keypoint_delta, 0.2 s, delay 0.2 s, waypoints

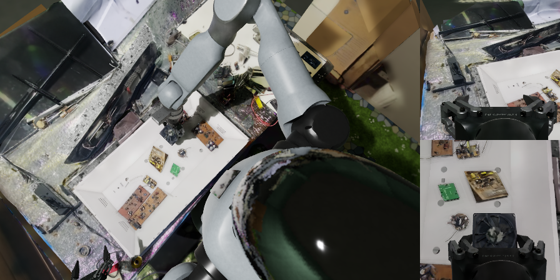R -175 992 262, -18 97 -19, -73 0 69, 82. L -415 853 -209, -38 60 70, 88 -1 48, 102. Camera 1076, 0 97 22, 100 0 0

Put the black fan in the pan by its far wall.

R493520491473501528531500470
